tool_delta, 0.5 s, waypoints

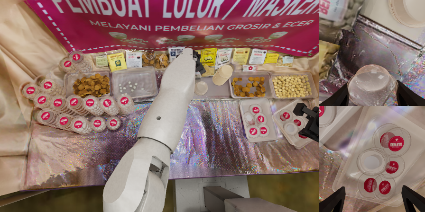R 621 681 119, 10 99 5, 57 -10 81, 74. L 112 723 312, -1 100 2, 44 2 -90, 58. Base. Camera 775, 3 96 28, 100 -3 0

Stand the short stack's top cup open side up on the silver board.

R497510497497499501501 L499506504499500501499 B500500500
